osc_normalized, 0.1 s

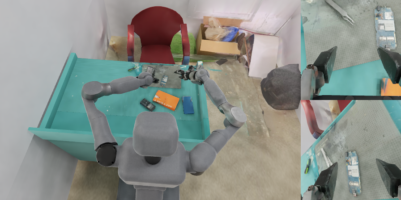R 746 -166 94, 56 48 -68, -19 -72 -67, 60. L 683 29 88, 61 -16 -77, -25 -97 0, 61. Camera -179 17 1212, 51 2 -86, 7 -100 2

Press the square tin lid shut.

[0.000, 0.000, 0.000, 0.000, 0.000, 0.000, -0.35, 0.000, 0.000, 0.000, 0.000, 0.000, 0.000, -0.41]
